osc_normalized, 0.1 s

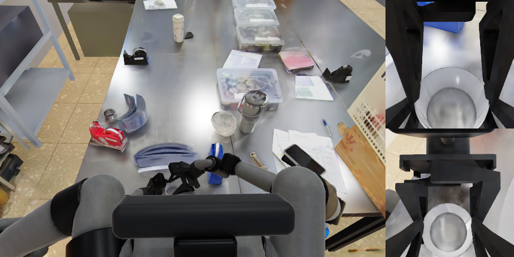R 308 74 53, -29 73 -62, 93 36 0, 53. L 309 73 19, 33 -86 -38, -93 -36 0, 61. Camera -82 19 851, 65 -2 -76, -1 -100 2

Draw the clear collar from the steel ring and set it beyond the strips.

[0.000, 0.004, 0.039, 0.000, 0.000, 0.000, 0.05, 0.000, 0.000, 0.000, 0.000, 0.000, 0.000, 0.56]
